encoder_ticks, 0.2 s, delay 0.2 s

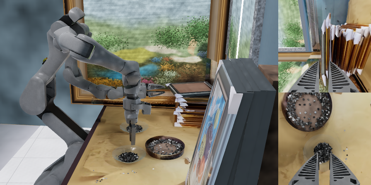R joints 63 -67 -140 -116 136 -49 -42, 364 -288 115, 0 -1 -100, 27 -96 0, 35. L joints 79 12 27 -114 86 47 10, 501 247 210, 95 30 0, 0 0 -100, 27. Camera 548 -1768 924, -9 93 -34, 99 10 0
2761,1285,460,726,3591,1495,1566,35,2950,2185,2358,751,3026,2584,2164,27

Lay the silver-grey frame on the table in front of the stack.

2761,1285,460,726,3591,1495,1566,36,2920,2138,2388,787,3064,2621,2156,29
